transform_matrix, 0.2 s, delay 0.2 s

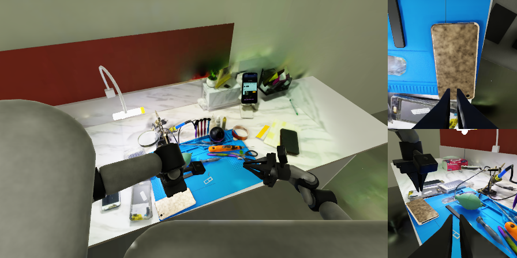R 433 -122 161, 22 98 -1, 98 -22 0, 7. L 370 127 96, 2 -3 -100, -92 -40 -1, 7. Base. Camera 63 59 721, 70 0 -72, 0 -100 0
right matrix: 0.001 0.976 0.217 0.433 0.005 -0.217 0.976 -0.122 1.000 0.001 -0.005 0.161; gripper: 0.007
left matrix: 0.401 -0.916 0.022 0.370 -0.915 -0.402 -0.027 0.127 0.033 -0.009 -0.999 0.096; gripper: 0.007
base: 0.000 0.000 0.000

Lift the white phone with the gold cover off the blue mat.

right matrix: 0.000 0.976 0.218 0.433 0.006 -0.218 0.976 -0.122 1.000 0.001 -0.006 0.161; gripper: 0.008
left matrix: 0.400 -0.916 0.022 0.370 -0.916 -0.401 -0.027 0.126 0.033 -0.010 -0.999 0.096
base: 0.010 -0.008 0.010
